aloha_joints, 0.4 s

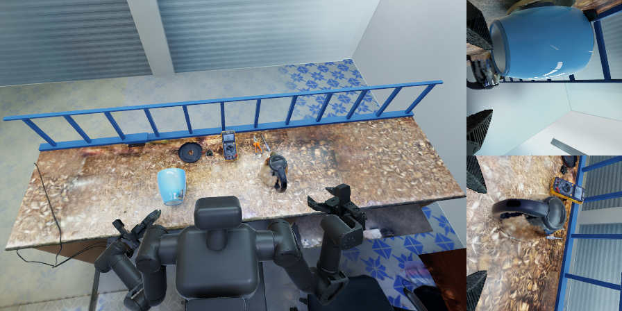R joints 23 -25 -71 -151 6 75 96, 266 -449 257, 75 30 -60, 37 -93 0, 95. L joints 25 7 53 -110 47 81 -81, 253 306 117, 70 -69 19, -30 -5 95, 77. Camera -157 -43 1292, 52 -3 -85, -4 -100 0
[0.439, 0.115, 0.927, -1.925, 0.812, 1.406, -1.421, 0.82, 0.406, -0.438, -1.234, -2.631, 0.100, 1.309, 1.681, 1.00]

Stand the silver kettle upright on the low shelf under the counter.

[0.376, 0.044, 0.898, -1.967, 0.963, 1.436, -1.164, 0.45, 0.406, -0.438, -1.234, -2.631, 0.100, 1.309, 1.681, 1.00]
